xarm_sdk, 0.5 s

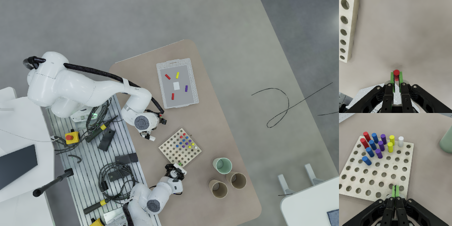R 421 -151 30, 55 34 -76, 53 -85 0, 0. L 401 152 50, 23 9 -97, -78 62 -12, 12. Camera 406 -19 1437, 5 13 -99, 94 -35 0
right.set_servo_cartesian([420.9, -151.2, 29.8, -180.0, -40.4, 31.7])
right.set_gripper_position(1)
left.set_servo_cartesian([400.9, 151.8, 50.2, -172.7, 12.3, -127.0])
left.set_gripper_position(116)

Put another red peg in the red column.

right.set_servo_cartesian([418.6, -152.5, 26.8, -180.0, -39.9, 31.7])
left.set_servo_cartesian([412.9, 118.0, 61.4, -170.0, -6.7, -117.6])
left.set_gripper_position(0)
